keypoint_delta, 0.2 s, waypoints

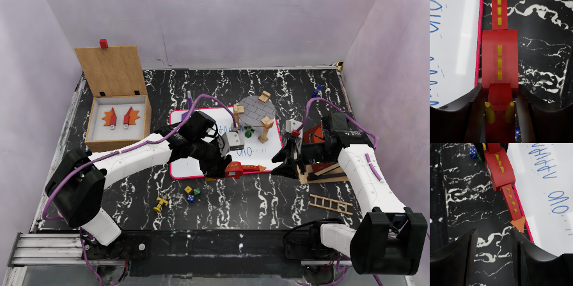R 180 751 370, -89 43 12, 18 12 98, 40. L 28 812 385, 71 71 2, 17 -15 -97, 36. Camera 930, 1 86 51, 100 -1 0

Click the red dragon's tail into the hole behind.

R499496495497493490496497498 L506504488489504597490490524
